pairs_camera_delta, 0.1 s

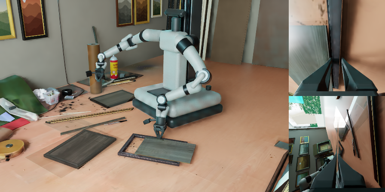R -344 -115 2138, -1 64 -76, 1 76 64, 3. L 96 259 1797, -6 98 20, 31 -17 94, 27. Camera 883, 0 -94 -34

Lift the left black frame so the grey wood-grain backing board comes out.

R: position x=+0 y=+0 z=+0 grip=-3 | L: position x=+2 y=-14 z=-10 rotation rx=-0.6 ry=+0.1 rz=-0.5 grip=+9
